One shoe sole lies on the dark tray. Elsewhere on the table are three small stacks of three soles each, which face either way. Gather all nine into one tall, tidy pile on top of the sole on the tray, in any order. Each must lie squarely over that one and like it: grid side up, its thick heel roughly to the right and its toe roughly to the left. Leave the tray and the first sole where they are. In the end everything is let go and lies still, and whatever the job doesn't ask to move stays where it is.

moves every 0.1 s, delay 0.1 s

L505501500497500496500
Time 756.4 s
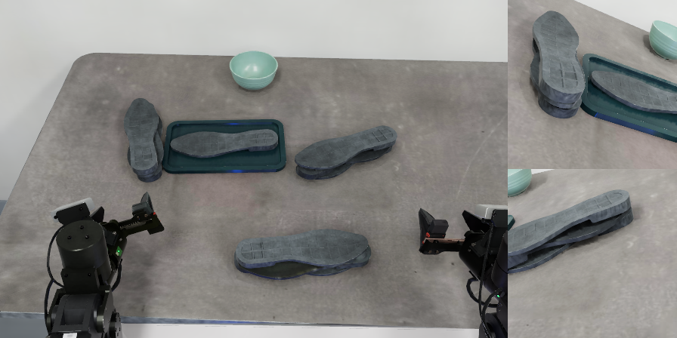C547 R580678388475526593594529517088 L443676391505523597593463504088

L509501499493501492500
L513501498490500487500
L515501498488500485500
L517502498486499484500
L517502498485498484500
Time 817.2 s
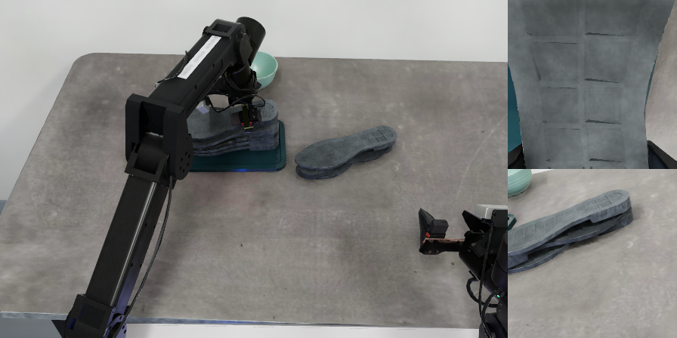C547 R580678388475526593594528517088 L497685460513594531490470595052

L501503501
L500503501
L500503500
L500503500
L500503500
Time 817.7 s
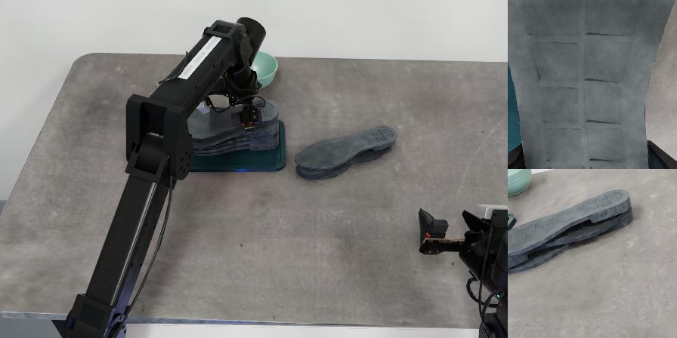C547 R580678388475526593594528517088 L497686461513594532490469595052

hold
hold
L500501500500500501514
L499501500500500501513
L499500499500500500511
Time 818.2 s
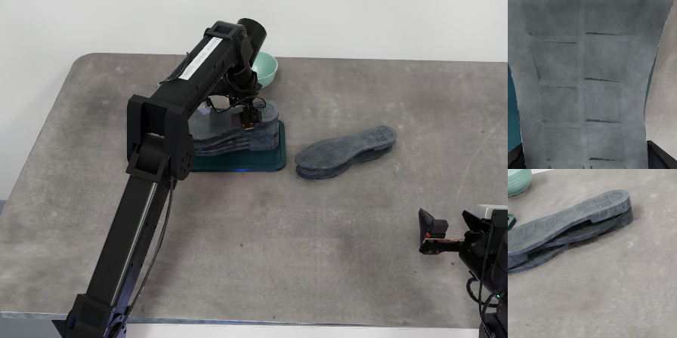C547 R580678388475526593594528517088 L497686461513594532490469595058

L500501499
hold
L501498500
hold
L498488495500500500523
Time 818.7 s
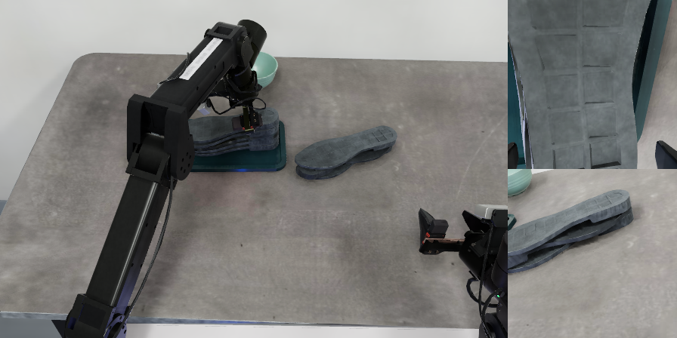C547 R580678388475526593594528517088 L497687461512594532490469595064

L496478489500500500523
L492463480500500500513
L490454475
L493470482
L497492492
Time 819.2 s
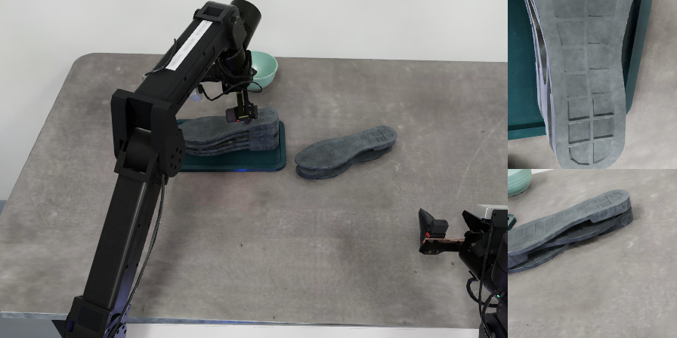C547 R580678388475526593594528517088 L494671454513593534490467594086

L500505497
L500505498
L500504499
L501504499
L501503499
L500502499
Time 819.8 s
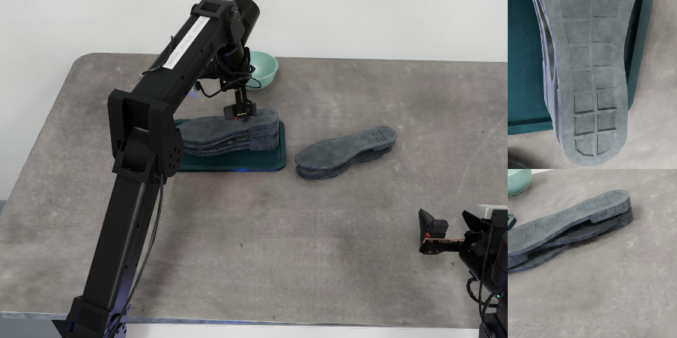C547 R580678388475526593594528517088 L494670453513594533490468594086

hold
hold
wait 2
L493501502501505502500
L486503504502509505500
L478503507503515507500
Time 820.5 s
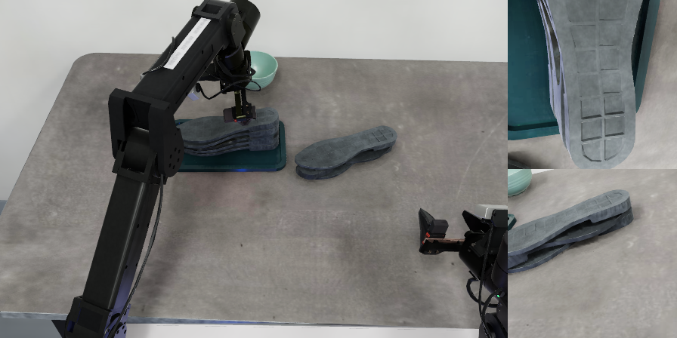C547 R580678388475526593594528517088 L493672453512594531494469595086

L473502509504518509500
L471503509505520510500
L472503509505521510500
L472502511505521511500
L471502511504521511500
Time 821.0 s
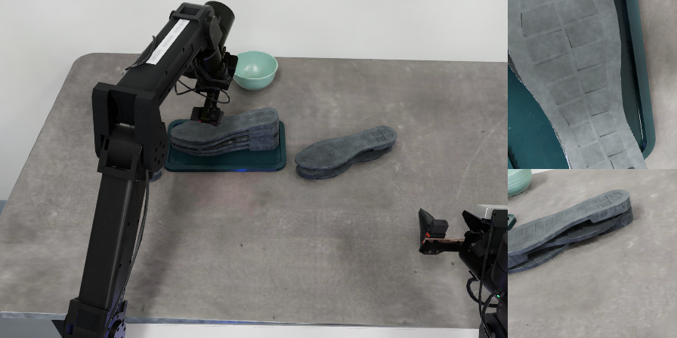C547 R580678388475526593594528517088 L480675456509594532523467591086

L471503509504521511500
L471504509503521511500
L472503510504521511500
L472503510503521511500
L471504510503521512500
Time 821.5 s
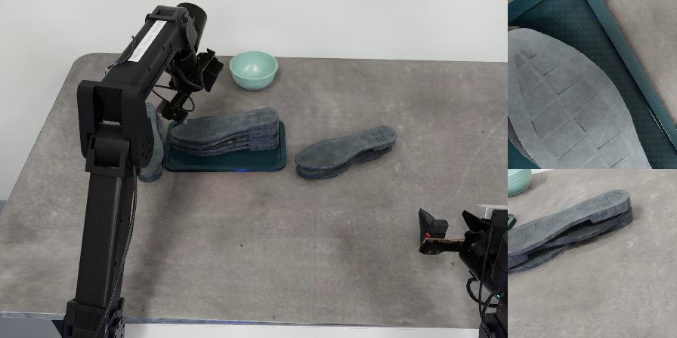C547 R580678388475526593594528517088 L468678459505594532552470580086

L471504510503521512500
L471506510502521512500
L471505511501521511500
L471506510501521511500
L471506509501521511500
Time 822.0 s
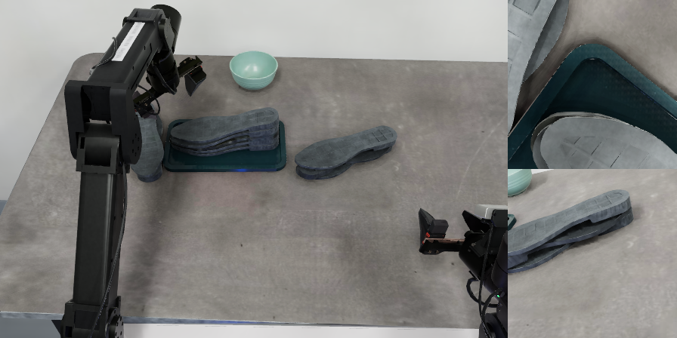C547 R580678388475526593594528517088 L453681462500594533580480557086

L473505509501520511500
L476504509501518510500
L482502508501515508500
L485501508501512506500
L488501507501510505500
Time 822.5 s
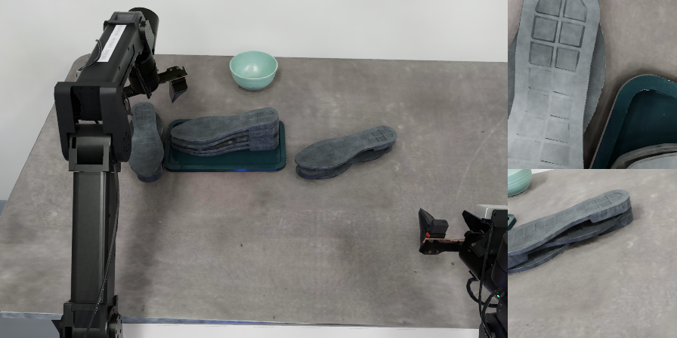C547 R580678388475526593594528517088 L442684465496594533594492534086

L489502505500508504500
L492501504500507504500
L493501504500506503500
L493500504501506503500
L493500504501505503500
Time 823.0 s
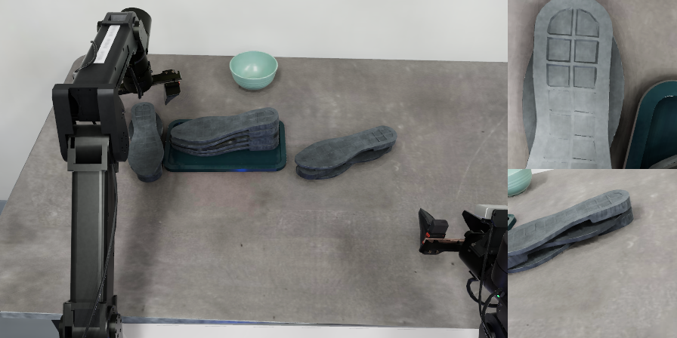C547 R580678388475526593594528517088 L438685466495594533597497523086

L494500504501504502500
L495499504501503502500
L497500503
L498500503
L499499503
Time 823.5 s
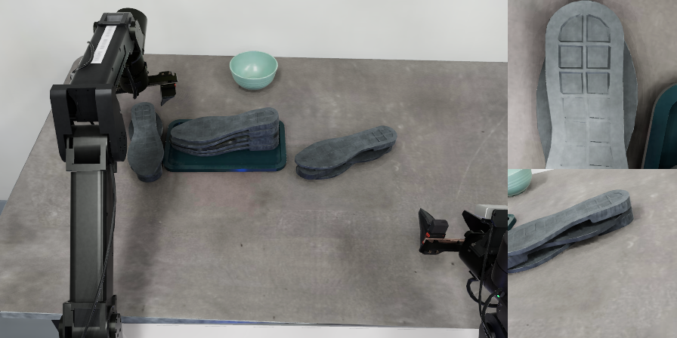C547 R580678388475526593594528517088 L436685467494594533598500519086

L499499502
L499499502
L499499502
L499499502
L500499502
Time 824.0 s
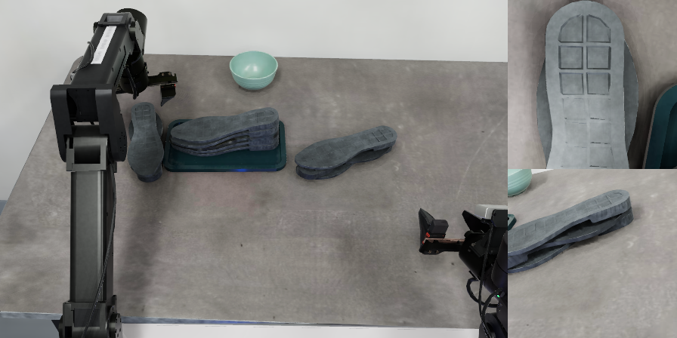C547 R580678388475526593594528517088 L436685467494594533598500519086

hold
hold
hold
L499507503
L498515507
L497524510
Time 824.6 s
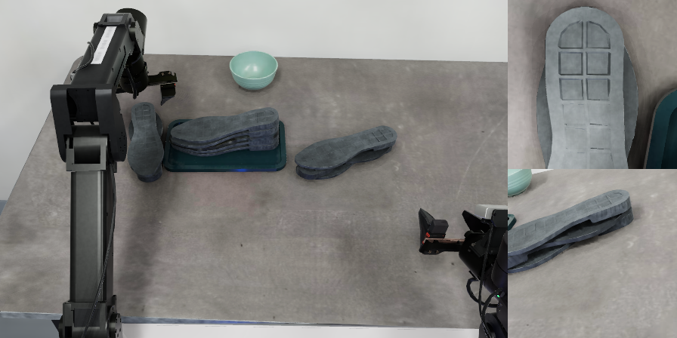C547 R580678388475526593594528517088 L436686468494594534598500518086

L497526509
L498521509
L499517508
L499514506
L499511505
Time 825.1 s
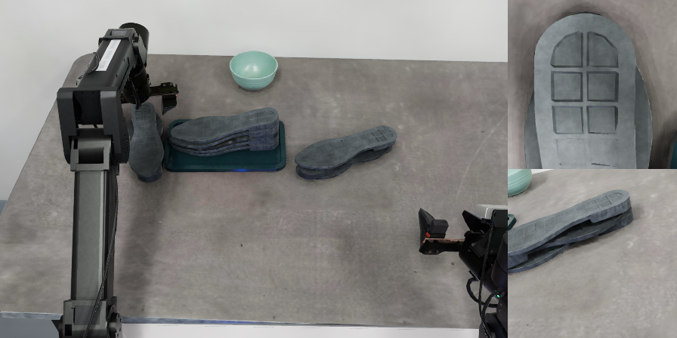C547 R580678388475526593594528517088 L435696471494594533598500518086

L499509505
L499509504
L499509504
L499508504
L500507503
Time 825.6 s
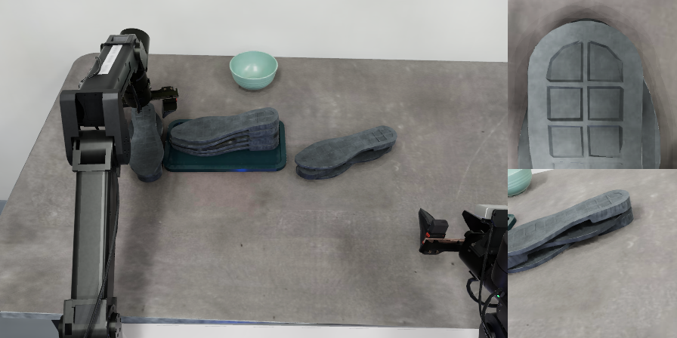C547 R580678388475526593594528517088 L434700473493594533598500519086

L500506502
L500504502
L500503501
hold
hold
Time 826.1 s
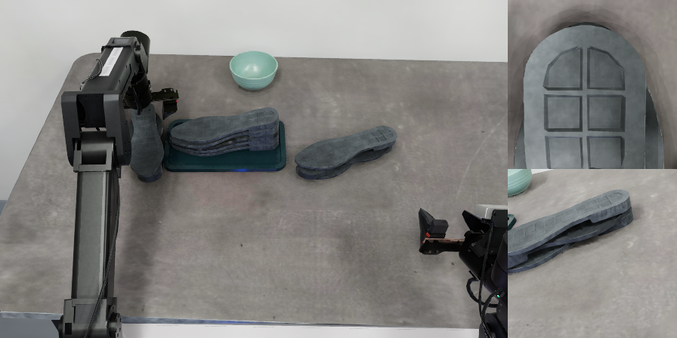C547 R580678388475526593594528517088 L434702474493594534598500519086

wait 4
L501501500500501500460
L500501500500501500460
L500500500500500500460
L500499500500500500460
L500499500500500500460
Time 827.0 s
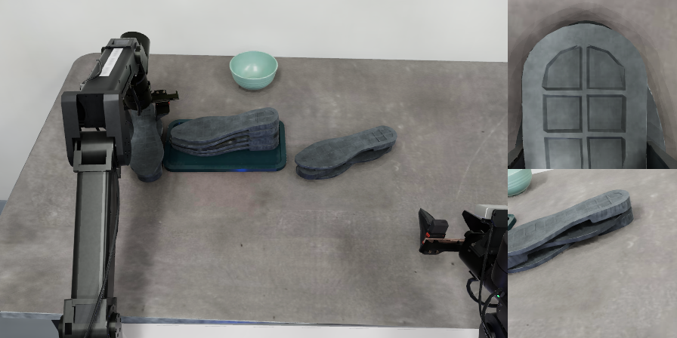C547 R580678388475526593594528517088 L434702474494594533598500518053

L500500500500500500460
L500500500500500500460
L500491498
L500484496
L505469491500503500490
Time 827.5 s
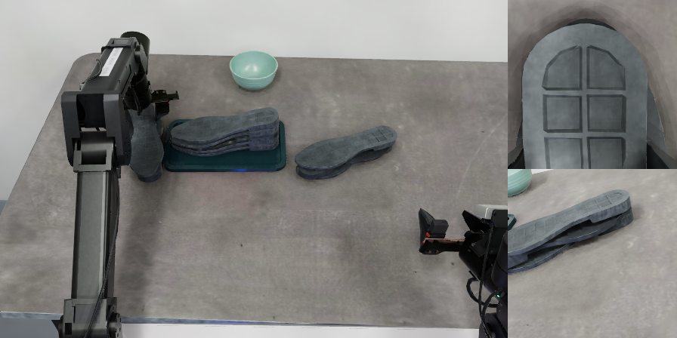C547 R580678388475526593594528517088 L434702474494594533598500518052

L509454489501507500490
L507464493502506500490
L505483497501503500490
L503499499
L501501499
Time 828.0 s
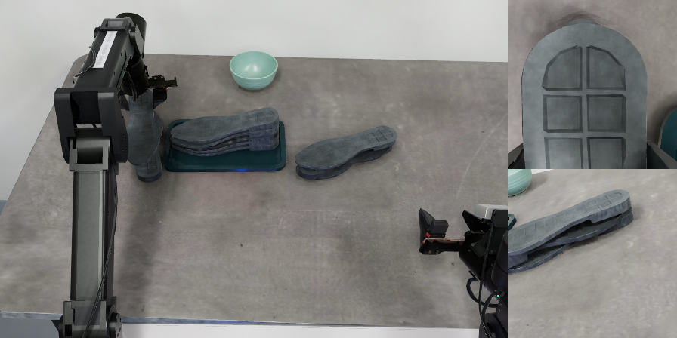C547 R580678388475526593594528517088 L435690471495594534599501513052

hold
L501497500
L501498500
L501498500
L501498500
L500497501
L500498501
hold
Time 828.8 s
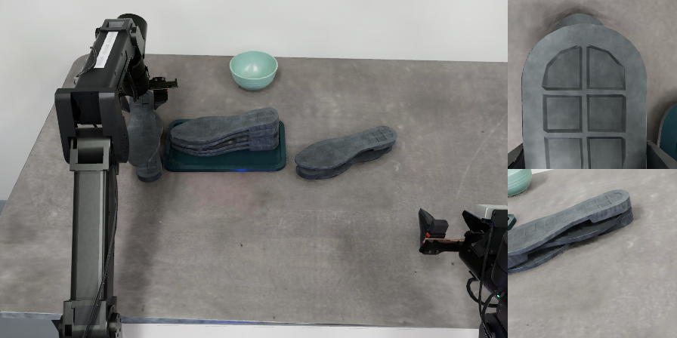C547 R580678388475526593594528517088 L435690470495594533599501513052

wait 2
L507498499500506499490
L514497497500511499490
L522495495500517500490
L527494494500521500490
L529494494501523500490
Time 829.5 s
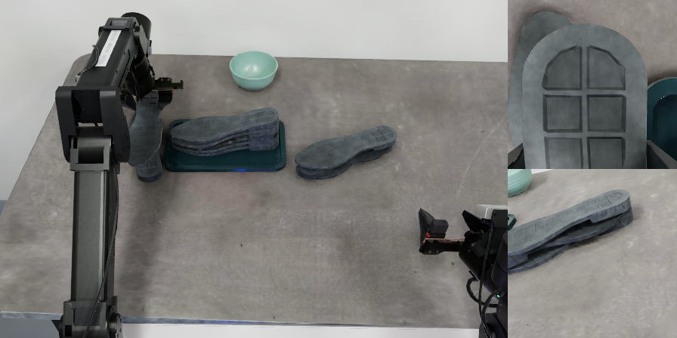C547 R580678388475526593594528517088 L441688469500594533600500498052

L528495494501523500490
L527494494502523500490
L528494494501523500490
L529494494502523499490
L529495492502523499490
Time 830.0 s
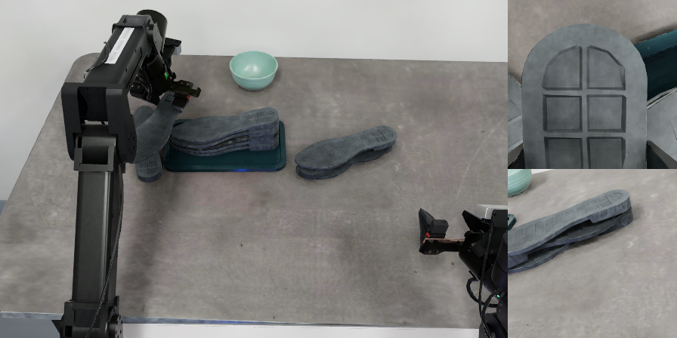C547 R580678388475526593594528517088 L454685466513594533593501463052

L529495492502523499490
L528494493503523499490
L529494492503524499490
L529493492503523499490
L529494492504523499490
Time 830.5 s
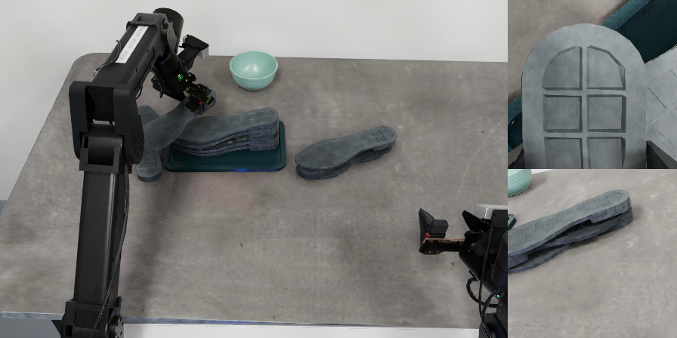C547 R580678388475526593594528517088 L467682463525592530574502433052

L529494492504523498490
L529495492504523498490
L530494492504523498490
L530498491504523498490
L530500491504523497490
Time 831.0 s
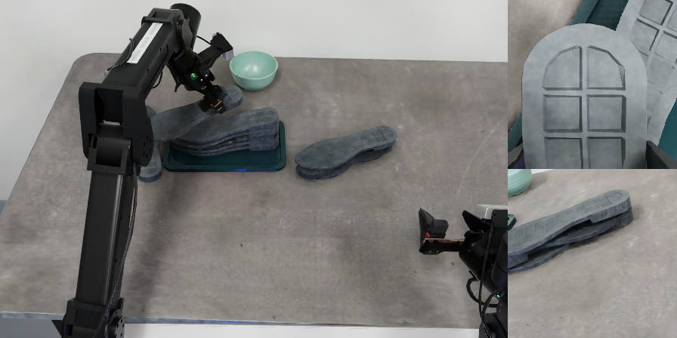C547 R580678388475526593594528517088 L480678461536589527546508411052

L529502493504522497490
L527502494504520497490
L520503494502515498490
L516506496502512498490
L514508498501509498490
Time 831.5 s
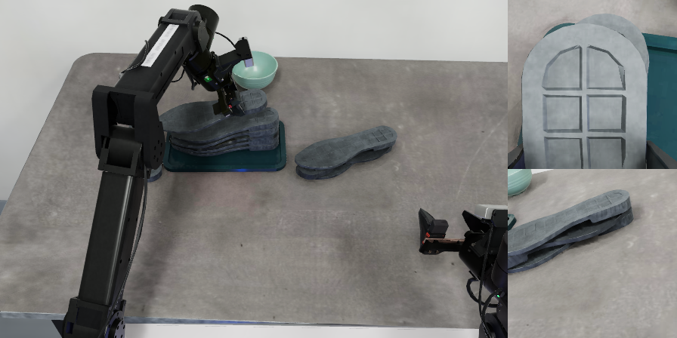C547 R580678388475526593594528517088 L491678459546586522518515403052

L513509499501508498490
L510507499500506498490
L508506500500504498490
L506508501499502498490
L505510501
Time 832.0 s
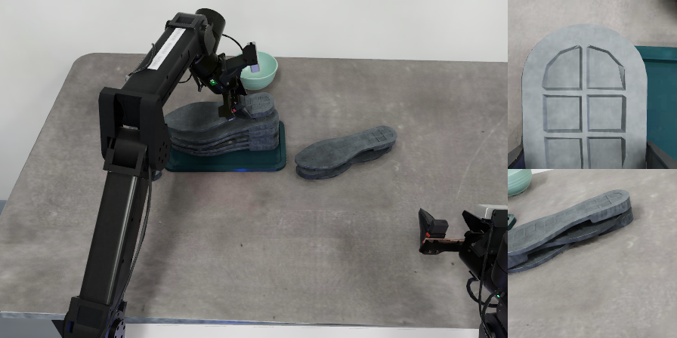C547 R580678388475526593594528517088 L494680460548585520510517402052

L504509500
L504507500
L504508500
L504507500
L503504499
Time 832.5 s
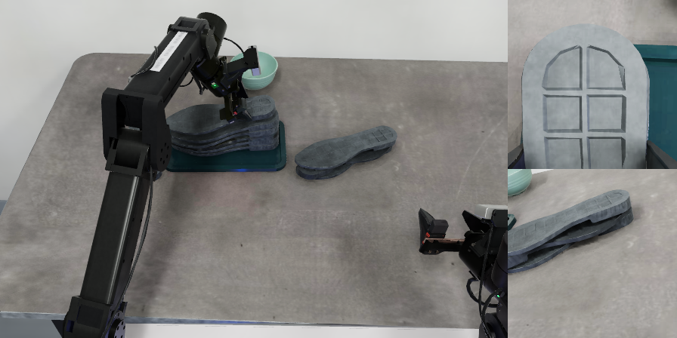C547 R580678388475526593594528517088 L495683461548585520510517402052

L503502498
L503502498
L503503498
L503503498
L502503498
L501502499
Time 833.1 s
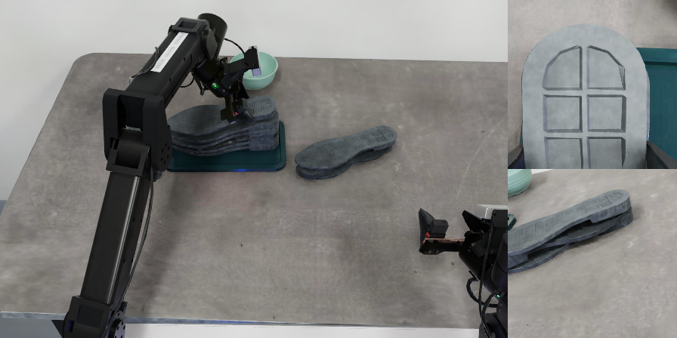C547 R580678388475526593594528517088 L495683461549585519510517402052

hold
hold
hold
L500500499500500500514
L500500500500500500513
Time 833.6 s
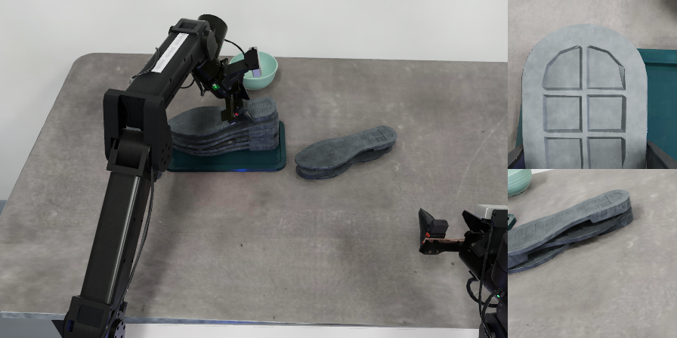C547 R580678388475526593594528517088 L496684460549585518509516402053

L500499500500500500511
hold
L499502499
L499502499
hold
L493491496500500500523
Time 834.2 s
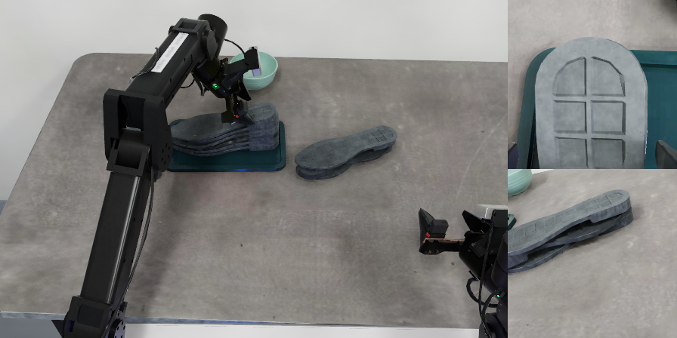C547 R580678388475526593594528517088 L496683460550585518509516402064

L486481492500500500523
L477465487501500500513
L470455484
L480470489
L493489494
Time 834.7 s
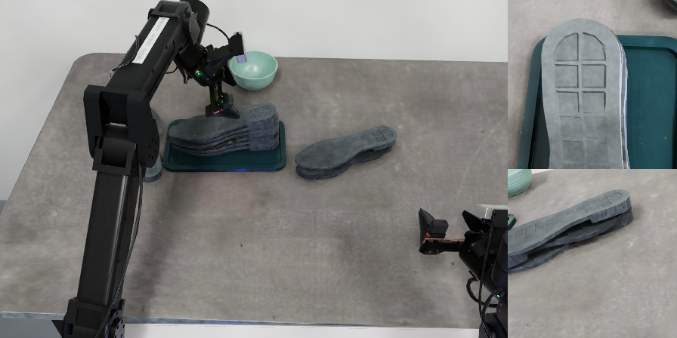C547 R580678388475526593594528517088 L487671456549585520510517402086

L501502497
L502502498
hold
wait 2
L509502499
L518505499499498499500
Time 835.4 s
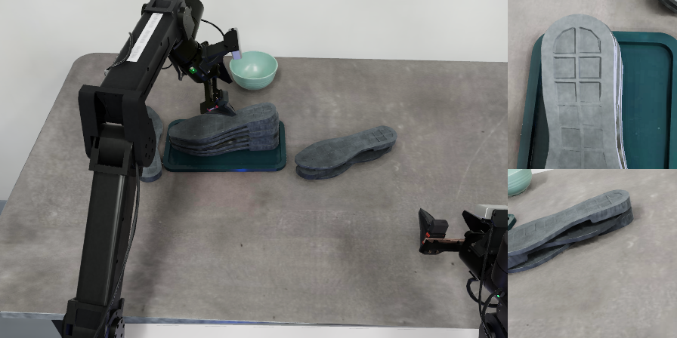C547 R580678388475526593594528517088 L487670455550585519510516402086

L529506498500496497500
L534507499500494497500
L535504501501494497500
L535504501501493497500
L534504500500493496500
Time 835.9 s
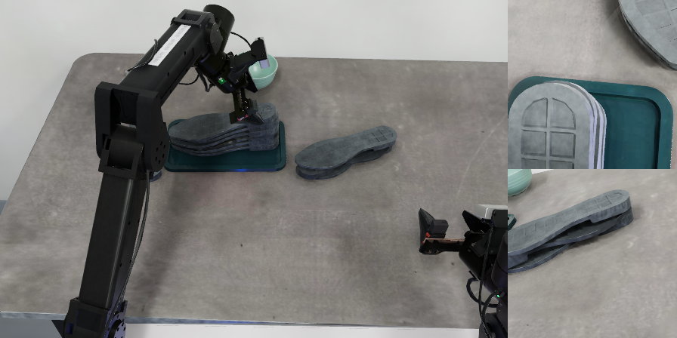C547 R580678388475526593594528517088 L502674452552583519514513402086

L535503501500493496500
L535502501500493495500
L535505501500493495500
L535507501499493496500
L535507502499493496500
